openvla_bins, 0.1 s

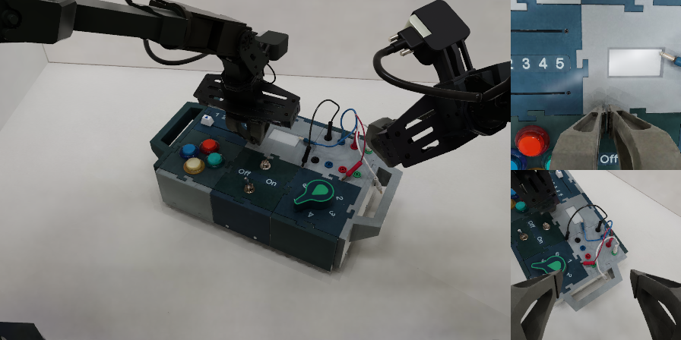R 172 -52 563, -27 1 96, 86 -45 24, 71. L 0 -54 729, 15 52 84, 89 29 -34, 0. Camera 617, -2 -68 -74

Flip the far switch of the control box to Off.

128 128 128 128 128 128 255 135 136 121 123 126 130 0
